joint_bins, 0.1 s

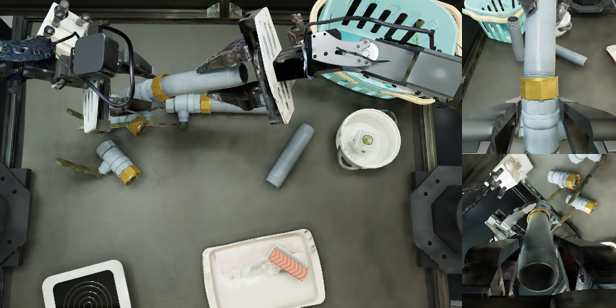R joints -31 2 19 62 27 57, 198 20 235, 4 86 -51, -70 -34 -62, 33. L joints 45 -10 40 -73 38 101, 201 104 178, 2 -83 -56, -100 -2 -1, 36. Camera 15 -5 734, 15 -2 -99, 1 -100 2

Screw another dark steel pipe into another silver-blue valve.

128 128 128 129 128 167 0 128 127 128 128 127 127 0
